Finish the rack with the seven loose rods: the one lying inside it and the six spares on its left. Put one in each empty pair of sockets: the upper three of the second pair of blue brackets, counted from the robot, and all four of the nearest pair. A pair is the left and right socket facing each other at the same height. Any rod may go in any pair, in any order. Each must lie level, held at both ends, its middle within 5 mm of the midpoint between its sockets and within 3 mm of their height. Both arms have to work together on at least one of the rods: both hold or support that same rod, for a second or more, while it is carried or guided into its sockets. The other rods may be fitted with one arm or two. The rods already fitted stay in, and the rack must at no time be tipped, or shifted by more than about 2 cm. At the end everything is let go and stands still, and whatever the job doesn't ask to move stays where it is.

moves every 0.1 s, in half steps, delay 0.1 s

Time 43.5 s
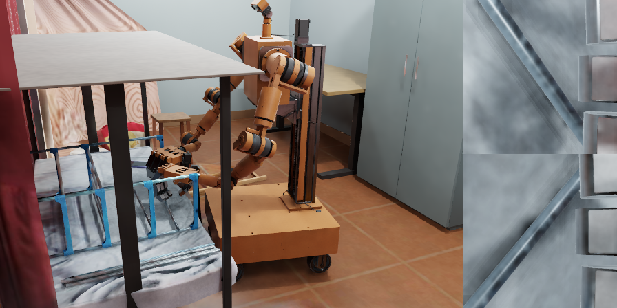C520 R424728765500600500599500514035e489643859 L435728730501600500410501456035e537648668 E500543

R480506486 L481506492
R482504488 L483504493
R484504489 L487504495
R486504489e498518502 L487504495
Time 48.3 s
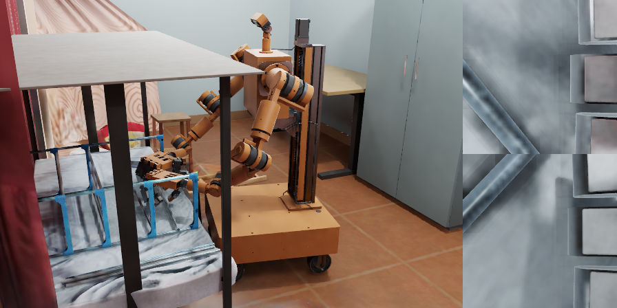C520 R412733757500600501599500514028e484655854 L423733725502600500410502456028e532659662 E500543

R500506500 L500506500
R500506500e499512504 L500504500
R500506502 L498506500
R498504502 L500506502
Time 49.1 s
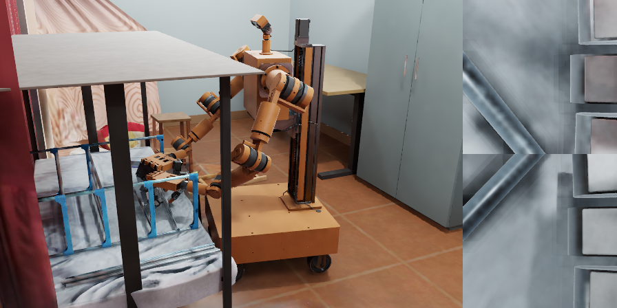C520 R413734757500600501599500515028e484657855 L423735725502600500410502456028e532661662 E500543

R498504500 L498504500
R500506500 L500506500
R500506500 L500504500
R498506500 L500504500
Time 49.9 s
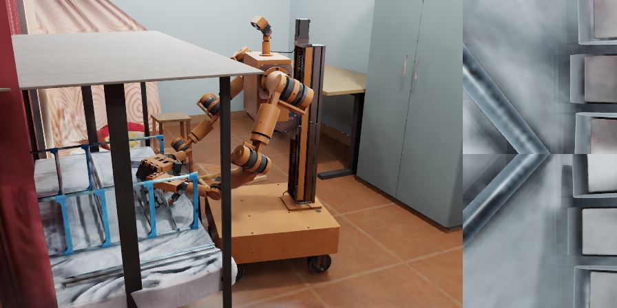C520 R413736757500600501599500515028e484658855 L423737725502600500410502456028e532663662 E500543

R500506500 L500506500
R500508500 L500506500
R500506500 L500504500
R498506500 L500506500
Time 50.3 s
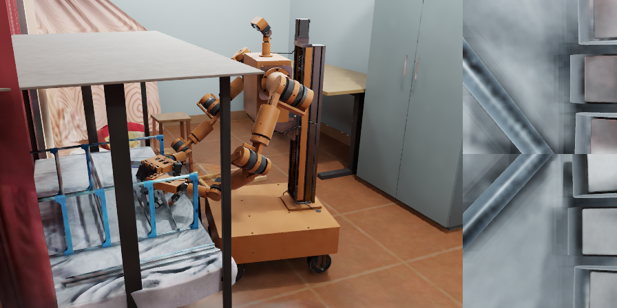C520 R413737757500600500599500515028e484659855 L423738725502600500410502456028e532664662 E500543

R498506502 L500506500
R500506502 L500506500
R500506500 L500504502
R498506500 L500506500
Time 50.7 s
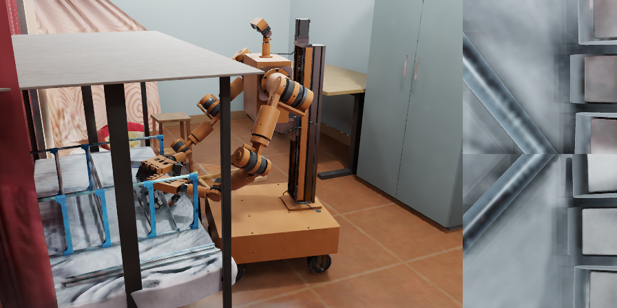C520 R413738757500600500599500515028e484660855 L423739725501600500410501456028e532665662 E500543

R498506500 L500508498
R498506502 L500506500
R500500500 L500500500
R500500500 L500500500
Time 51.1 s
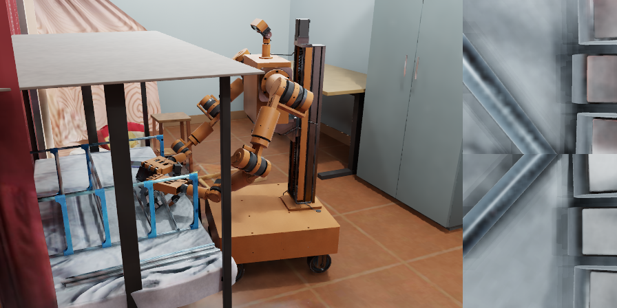C520 R413739757500600500599500515028e484661855 L422739725501600501410501456028e532666662 E500543

hold
hold
hold
hold
R500500500500500500473 L500500500500500500474
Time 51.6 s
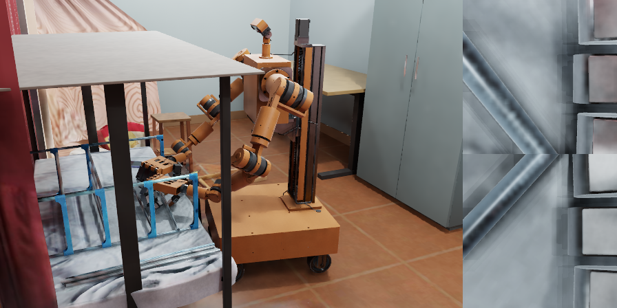C520 R413739757500600500599500516028e484661855 L422739725501600501410502456028e531665662 E500543

R500500500500500500473 L500500500500500500474
hold
hold
hold
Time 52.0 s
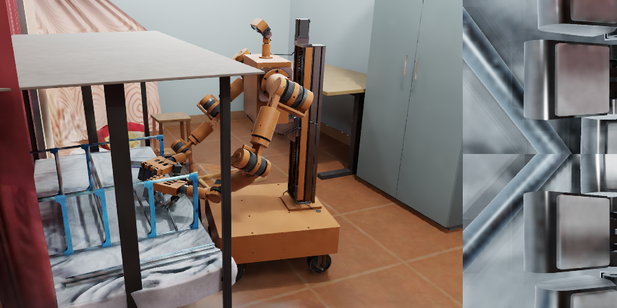C520 R412739757500600501599499515000e484661855 L422740724501600500410501456000e532665662 E500543

hold
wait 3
R500482500 L500480500
R500464500 L500462500
R493442497500498500500e487564622 L496444499500498500500e519496463
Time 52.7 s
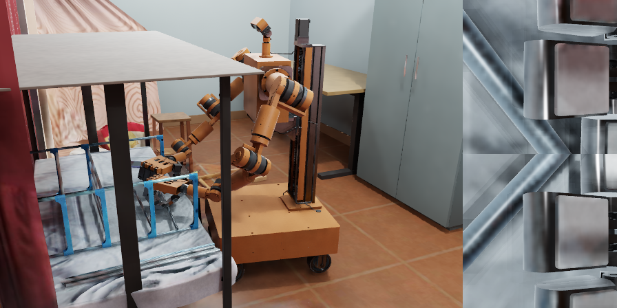C520 R412737757500600502599500515000e484661857 L423738724501600499410501456000e532664661 E500543

R484438507500498498500e479548598 L494436497502496500500e524502460
R472454497500494500500 L483450491502492498500
R461466482500490500500 L473464483502490498500
R474480485500492502500 L483482491502494498500
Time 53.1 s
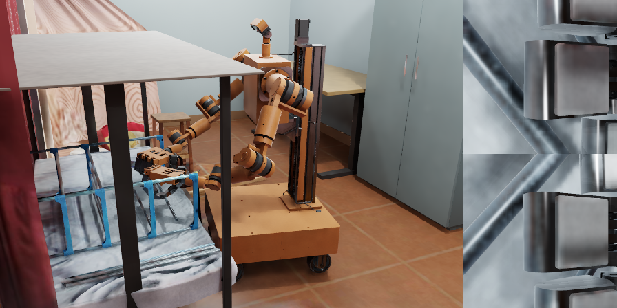C520 R408726755501600501598499519000e479666871 L420727723502600499412501452000e535663656 E500543

R493494495 L496496499
hold
hold
hold
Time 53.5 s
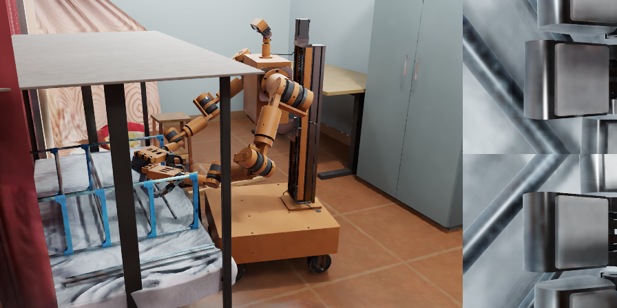C520 R406723754500600501598500521000e476662867 L418725721502600499413501450000e535663656 E500543

hold
R498496500 L498496498
R496492497 L496492497
R495490495 L496492497
R494492497 L495492495
R494492497 L495490495
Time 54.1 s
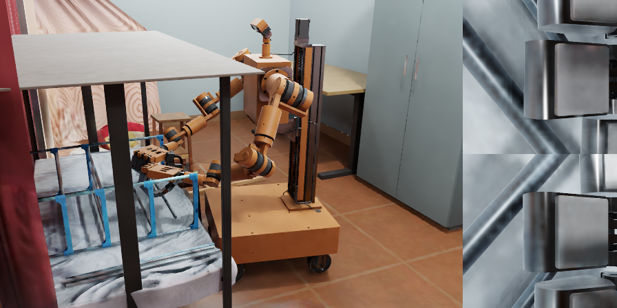C520 R405722753500600501598500521000e476662867 L418723721502600499413501450000e535663655 E500543

R495490495 L496490497
R495490495e505502493 L494492497
R494492497e508502491 L495492495
R496494497 L495490495
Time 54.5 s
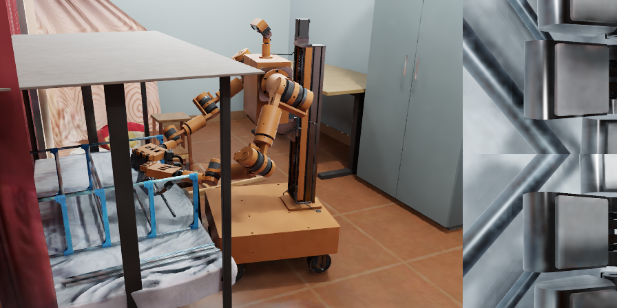C520 R404720753500600501598500521000e475661866 L416721720502600499413501450000e535662654 E500543

R497492495 L494492497
R496496497 L498496498
hold
hold
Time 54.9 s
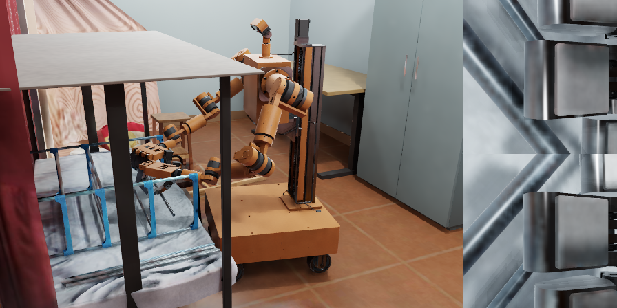C520 R403719752500600501598500521000e475661866 L416720719502600499413501451000e534661654 E500543

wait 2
R500500500500500500534
R500500500500500500534
R498500502500500500511
hold
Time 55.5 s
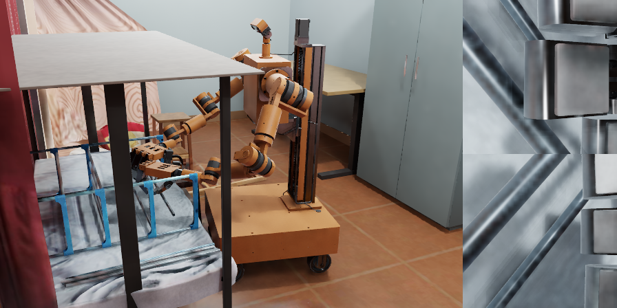C520 R404718751500600500598500522036e475661866 L416720720502600499413502451000e534661654 E500543

hold
hold
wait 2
R504478501
R508456501
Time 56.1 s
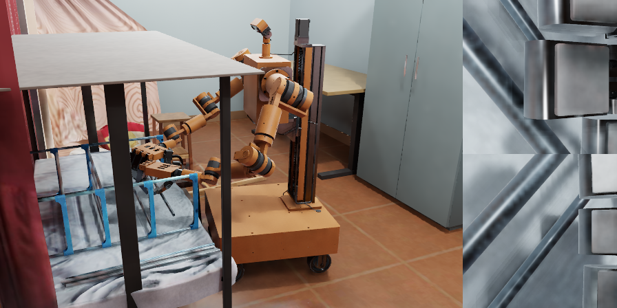C520 R404717751501600500598499522035e475661867 L416720720502600499413502451000e534661654 E500543

R508446501
R501442504
R499470506
R497492504
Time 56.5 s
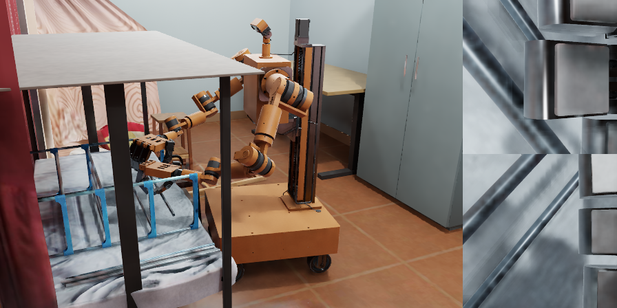C520 R407705750501600499597499523035e472662875 L416720720502600499413502451000e534661654 E500543

hold
hold
hold
R504504501e502504500
R514510501e509508504
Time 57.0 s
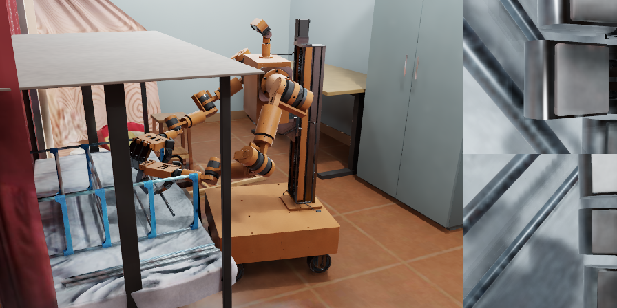C520 R406705751501600499597500523035e472662876 L416720720502600499413502451000e534661654 E500543

R528516501500498498500e517516507
R542524504500494498500e525524509
R551530508502494498500e534530513
R561534511502494498500e543534518
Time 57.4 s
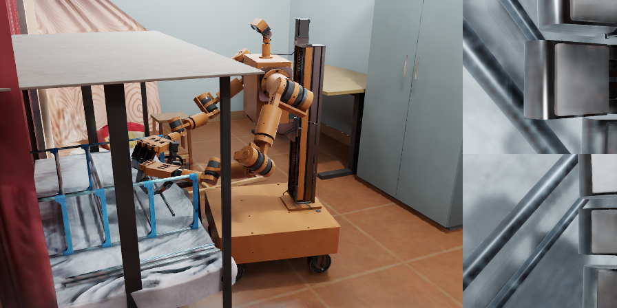C520 R413709751502600500597498525035e476666878 L416720720502600499413502451000e534661654 E500543

R562536516e549538519
R565534520500496500500e557538523
R566532527e563538524
R561532534504498501500e569538525
